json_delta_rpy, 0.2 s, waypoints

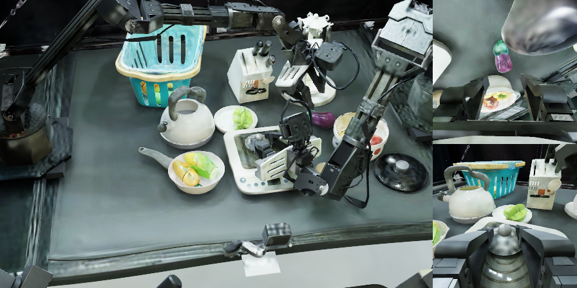R -74 -37 54, 90 41 -12, 41 -91 -2, 28. L 22 -177 88, -15 -47 -87, 72 -65 23, 47. Camera -1005 192 887, 74 -11 -66, -14 -99 0

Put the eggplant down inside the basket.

{"right": {"position": {"x": 1.6, "y": 1.5, "z": -1.0}, "rotation": {"roll": 0.1, "pitch": -0.1, "yaw": 0.0}, "grip": 0.47}, "left": {"position": {"x": -0.1, "y": -1.8, "z": -2.4}, "rotation": {"roll": 0.0, "pitch": 0.0, "yaw": 0.1}, "grip": 0.76}}
